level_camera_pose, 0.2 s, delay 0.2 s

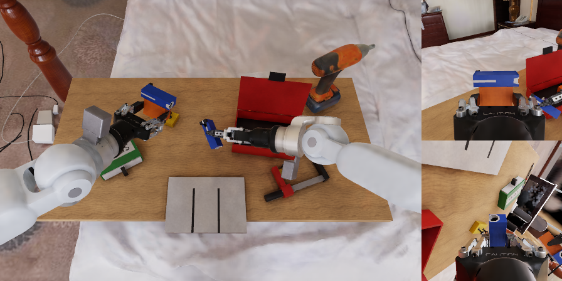R 1 725 441, -85 40 34, -52 -76 -39, 30. L -136 625 453, 40 46 79, 88 6 -47, 60. Camera 987, 0 87 50, 100 1 0
R500681360415540534448424461030 L466656363540546579588506453060

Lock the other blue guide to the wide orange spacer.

R503676360414524545464409478018 L466657363539547579584447489048
